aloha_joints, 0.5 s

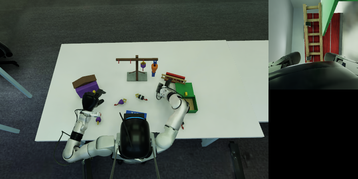R joints -98 -48 135 18 -102 -17 -15, 429 -233 71, 83 -55 0, 1 1 -100, 44, tips -30 59 130, -31 112 124, -56 44 53. L joints 22 68 17 -32 9 -5 22, 272 179 182, 53 -62 -59, 50 -34 80, 43, tips 26 57 123, 31 112 125, 53 41 49. Camera -126 -10 995, 48 1 -88, 0 -100 -2
[0.380, 1.184, 0.298, -0.563, 0.159, -0.090, 0.382, 0.45, 0.026, 0.057, 0.123, 0.031, 0.112, 0.125, 0.053, 0.041, 0.049, -1.716, -0.835, 2.348, 0.317, -1.788, -0.299, -0.261, 0.46, -0.030, 0.059, 0.130, -0.031, 0.112, 0.124, -0.056, 0.044, 0.053]

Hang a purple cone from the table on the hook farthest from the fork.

[0.346, 1.347, 0.243, -0.338, 0.263, -0.511, 0.350, 0.52, 0.026, 0.057, 0.123, 0.030, 0.111, 0.125, 0.053, 0.041, 0.049, -1.716, -0.835, 2.348, 0.317, -1.788, -0.299, -0.261, 0.51, -0.030, 0.060, 0.130, -0.031, 0.111, 0.124, -0.056, 0.044, 0.053]
